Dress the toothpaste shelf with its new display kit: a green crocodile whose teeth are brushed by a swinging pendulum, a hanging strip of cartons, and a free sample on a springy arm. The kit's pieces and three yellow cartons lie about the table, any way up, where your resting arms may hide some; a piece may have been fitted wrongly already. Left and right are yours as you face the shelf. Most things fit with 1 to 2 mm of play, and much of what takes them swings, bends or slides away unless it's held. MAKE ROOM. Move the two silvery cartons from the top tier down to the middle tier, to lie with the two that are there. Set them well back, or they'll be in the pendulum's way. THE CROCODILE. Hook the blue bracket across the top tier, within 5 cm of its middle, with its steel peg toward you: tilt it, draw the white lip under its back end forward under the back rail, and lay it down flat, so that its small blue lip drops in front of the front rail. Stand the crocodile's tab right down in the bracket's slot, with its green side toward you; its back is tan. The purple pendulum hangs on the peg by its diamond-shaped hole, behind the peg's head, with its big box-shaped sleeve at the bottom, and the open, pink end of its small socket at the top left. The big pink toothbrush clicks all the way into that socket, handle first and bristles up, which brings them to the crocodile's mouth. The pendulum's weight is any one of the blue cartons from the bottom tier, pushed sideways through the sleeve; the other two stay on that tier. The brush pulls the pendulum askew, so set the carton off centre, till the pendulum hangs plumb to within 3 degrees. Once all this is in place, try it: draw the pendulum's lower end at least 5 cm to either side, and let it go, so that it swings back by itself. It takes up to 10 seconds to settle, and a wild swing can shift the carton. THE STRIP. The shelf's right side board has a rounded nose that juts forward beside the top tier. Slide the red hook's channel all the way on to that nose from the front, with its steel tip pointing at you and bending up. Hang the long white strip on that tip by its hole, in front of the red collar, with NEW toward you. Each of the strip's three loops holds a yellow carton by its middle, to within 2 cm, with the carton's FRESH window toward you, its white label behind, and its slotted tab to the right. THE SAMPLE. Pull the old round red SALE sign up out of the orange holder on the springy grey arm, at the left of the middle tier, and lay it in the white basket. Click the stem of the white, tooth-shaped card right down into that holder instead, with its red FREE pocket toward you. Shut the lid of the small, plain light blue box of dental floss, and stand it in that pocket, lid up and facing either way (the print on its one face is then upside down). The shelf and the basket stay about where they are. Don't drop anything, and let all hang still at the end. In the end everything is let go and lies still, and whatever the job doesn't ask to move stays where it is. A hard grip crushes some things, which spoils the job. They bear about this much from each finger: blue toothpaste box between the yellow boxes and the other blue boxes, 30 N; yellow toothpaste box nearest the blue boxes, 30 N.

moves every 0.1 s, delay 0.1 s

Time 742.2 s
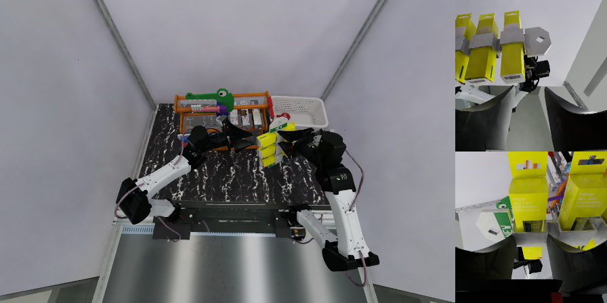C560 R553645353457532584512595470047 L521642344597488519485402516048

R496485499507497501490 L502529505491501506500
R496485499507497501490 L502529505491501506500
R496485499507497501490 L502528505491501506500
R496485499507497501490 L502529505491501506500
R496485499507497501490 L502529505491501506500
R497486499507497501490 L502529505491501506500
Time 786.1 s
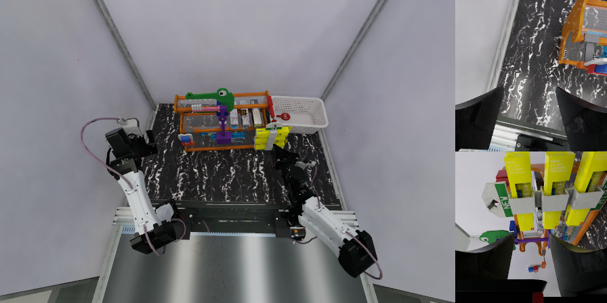C560 R559685362495507600500600493056 L409667351482562576598502522084

R501516499495500496500
R501516499495500496500
R501515498495500496500
R501516499495500496500
R501516499495500496500
R500518499494500496500
R500517499495500496500
R501516499495500496500
R501516499495500496500
R501515498495500496500
R501516499495500496500
R500516499495500496500
R500517499494500496500
R501516499495500496500
R501516498495500496500
R500516499495500496500
R500517499495500496500
R500517499494500496500
R501516499495500496500
R501515498495500496500
R501516499495500496500
R500516499495500496500
R500517499494500496500
R501516499495500496500
R501515498495500496500
R500516499495500496500
R500517499495500496500
R500517499494500496500
R501515498495500496500
R501515498495500496500
R500517499495500496500
R500518499494500496500
R500517499494500496500
R501516499495500496500
R500517499495500496500
R500517499494500496500
done
